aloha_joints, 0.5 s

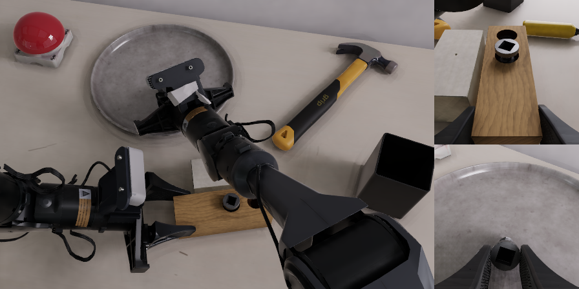R joints 32 148 -105 2 -10 -1, 526 111 34, 69 55 -47, 62 -79 0, 24. L joints -19 122 -39 60 -55 -15, 312 41 43, 30 -83 -48, -94 -34 1, 48. Camera 92 -52 632, 50 9 -86, 19 -98 0
[-0.328, 2.128, -0.683, 1.048, -0.962, -0.266, 0.49, 0.554, 2.591, -1.833, 0.027, -0.174, -0.012, 0.24]

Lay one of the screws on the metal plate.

[-0.328, 2.128, -0.683, 1.048, -0.962, -0.266, 0.05, 0.550, 2.593, -1.832, 0.007, -0.169, 0.011, 0.39]
